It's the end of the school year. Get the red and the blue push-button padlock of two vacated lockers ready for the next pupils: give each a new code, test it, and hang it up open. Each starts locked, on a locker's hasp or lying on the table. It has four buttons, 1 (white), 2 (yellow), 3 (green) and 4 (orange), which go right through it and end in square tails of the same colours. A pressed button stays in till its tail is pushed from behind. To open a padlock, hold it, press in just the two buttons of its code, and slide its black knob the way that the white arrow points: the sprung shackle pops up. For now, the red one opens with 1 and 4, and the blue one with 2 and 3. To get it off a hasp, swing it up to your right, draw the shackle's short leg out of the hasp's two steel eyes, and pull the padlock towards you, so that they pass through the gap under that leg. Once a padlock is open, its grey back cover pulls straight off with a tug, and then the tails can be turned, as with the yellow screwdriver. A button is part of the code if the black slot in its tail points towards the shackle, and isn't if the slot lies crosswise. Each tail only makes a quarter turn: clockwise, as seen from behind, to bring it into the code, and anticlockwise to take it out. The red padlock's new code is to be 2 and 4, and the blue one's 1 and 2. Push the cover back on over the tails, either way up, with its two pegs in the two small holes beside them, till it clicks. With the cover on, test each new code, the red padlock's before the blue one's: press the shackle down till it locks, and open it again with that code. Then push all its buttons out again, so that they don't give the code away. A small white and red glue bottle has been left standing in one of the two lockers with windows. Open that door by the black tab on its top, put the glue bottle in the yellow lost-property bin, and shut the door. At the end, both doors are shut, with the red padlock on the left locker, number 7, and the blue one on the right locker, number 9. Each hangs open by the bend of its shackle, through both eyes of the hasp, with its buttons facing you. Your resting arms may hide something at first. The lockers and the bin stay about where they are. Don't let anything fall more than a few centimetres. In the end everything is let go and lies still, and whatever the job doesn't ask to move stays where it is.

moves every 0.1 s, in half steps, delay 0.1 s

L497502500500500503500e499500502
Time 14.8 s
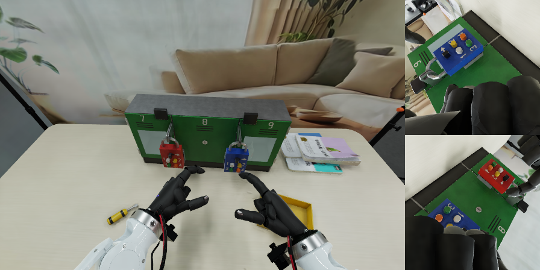C544 R522611298403506522477480405096e582585179 L498608305599506515484532593095e414591198

L489510504505498509500e493498502
L478518511510498519500e489496504
L467528515514498527500e484494507
L456532518518496535500e477490509
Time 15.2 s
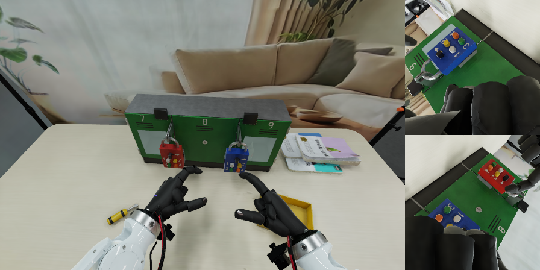C544 R522611298403506522477480405096e582585179 L495611306598514516481526595095e413591199

L444534524522494542500e471488510
L438532524526496547500e470486511
L432530526528496551500e467484512
L427524528532498555500e466482513
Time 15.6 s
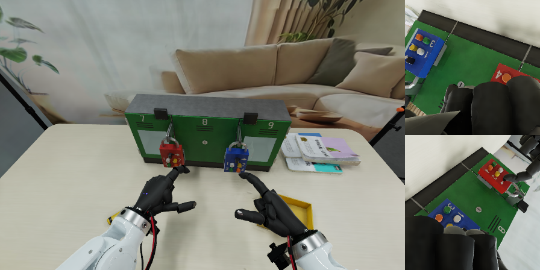C544 R522611298403506522477480405096e582585179 L483618311588542524473500596095e407588201

L425518529535500558500e466480513
L425510529537502556500e463478514
L427504525537506556500e464476515
L431498524538508557500e466476513
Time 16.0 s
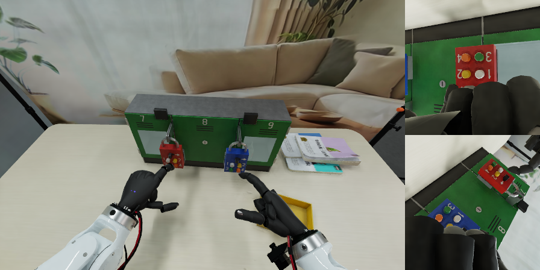C544 R522611298403506522477480405096e582585179 L468620317565566539482464592095e400584203

L435494522537508556500e467474512
L443492518535510552500e469474513
L452490515532514550500e471474510
L458492510529514547500e474476510
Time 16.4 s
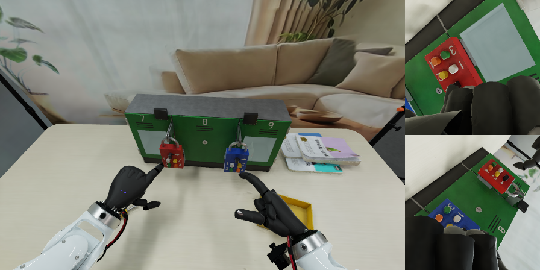C544 R522611298403506522477480405096e582585179 L455619321539574554509438578095e393579205

L462490508525512542500e478478508
L471494504522512533500e482480506
L477494502518510528500e485484506
L483498502513508521500e489488504
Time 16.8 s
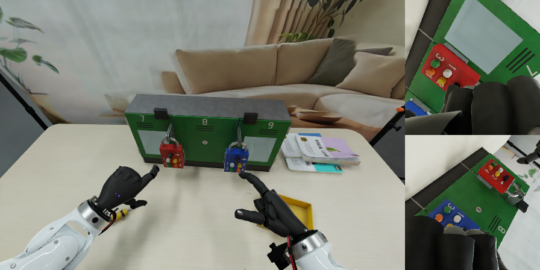C544 R522611298403506522477480405096e582585179 L449617322523572565534431564095e389574207

L492500501507504511500e495494503
L496500502e497498500
hold
hold
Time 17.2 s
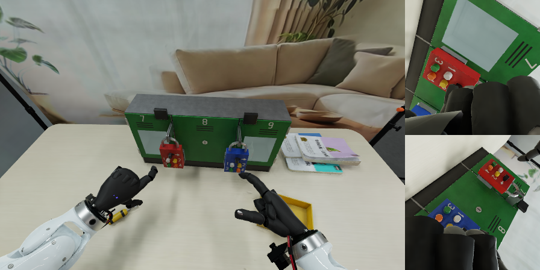C544 R522611298403506522477480405096e582585180 L447617322520571568541431560095e388573207

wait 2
R496498502e499502504
R481496510502500507500e499506514
R461490519506498515500e496514530
R444490524506498521500e494520545
R429488530507498524500e494522557
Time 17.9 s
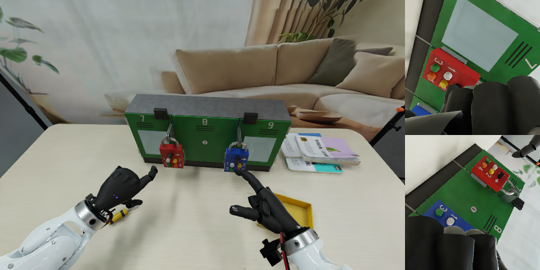C544 R517610301403498522478481404096e581587184 L447616322520571568541431560095e388573207

R418490531507496524500e492522569
R412492531507496524500e492520579
R412496528507496524500e491516589
R416502527505496519500e492510595
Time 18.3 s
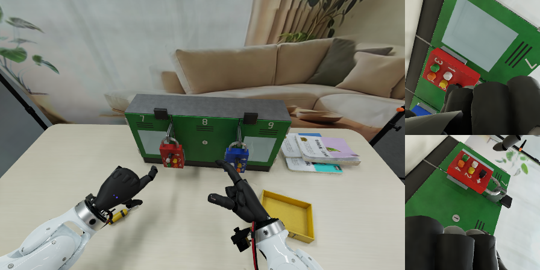C544 R502607308405479521482482403096e580591198 L447616322520571568541431560095e388573207

R424510526504496514500e491504596
R437518526505496507500e491496596
R451524527506500502500e492490595
R469526531507502498500e493484590
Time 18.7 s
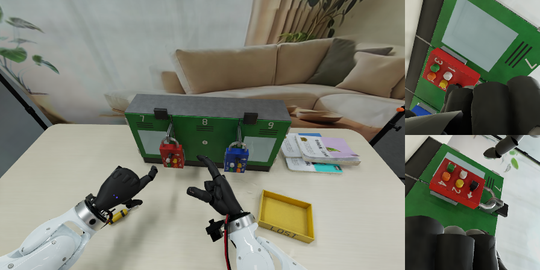C544 R489609314407469520484484403096e578591217 L447616322520571568541431560095e388573207

R482526532508502494500e494478583
R499524536508504491500e496476574
R509520533509504489500e497476563
R516514531510504490500e498478550
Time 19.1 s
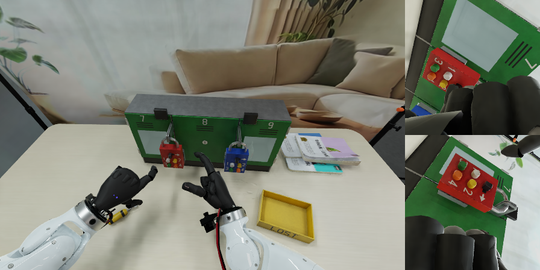C544 R487614321407471522480490403096e577587232 L447616322520571568541431560095e388573207

R515510526508504494500e498482537
R510506516504502495500e499488523
R501502506e501496508
hold
